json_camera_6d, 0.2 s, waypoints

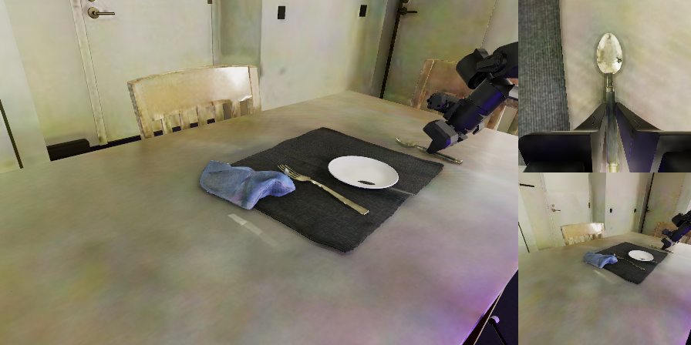R 416 -56 803, -32 61 72, 78 -26 57, 9. Camera 331, 3 -88 -47
{"arm": {"position": [0.416, -0.056, 0.803], "rotation": [-0.541, -0.745, 0.390, 0.776, -0.263, 0.573], "gripper": 0.009}}

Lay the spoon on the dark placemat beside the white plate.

{"arm": {"position": [0.416, -0.057, 0.803], "rotation": [-0.540, -0.749, 0.384, 0.776, -0.268, 0.571], "gripper": 0.000}}
